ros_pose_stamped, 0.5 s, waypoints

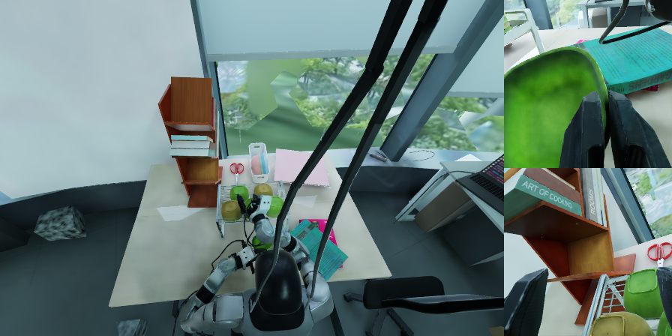R 366 70 327, 94 35 -1, 29 -81 -51, 69. L 213 5 144, 36 -93 -12, -93 -34 -13, 4. Camera -115 66 1021, 67 -3 -74, -6 -100 -1
right_pose: {position: {x: 0.3659, y: 0.0703, z: 0.3271}, orientation: {x: -0.706, y: 0.065, z: -0.636, w: 0.304}}
right_gripper: {position: 0.0688}
left_pose: {position: {x: 0.2134, y: 0.0052, z: 0.1443}, orientation: {x: 0.586, y: -0.464, z: 0.572, w: 0.338}}
left_gripper: {position: 0.0040}

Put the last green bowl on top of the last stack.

right_pose: {position: {x: 0.2934, y: -0.0236, z: 0.3573}, orientation: {x: -0.494, y: 0.117, z: -0.670, w: 0.542}}
right_gripper: {position: 0.0689}
left_pose: {position: {x: 0.2351, y: 0.0184, z: 0.2981}, orientation: {x: 0.492, y: -0.255, z: 0.687, w: 0.471}}
left_gripper: {position: 0.0000}
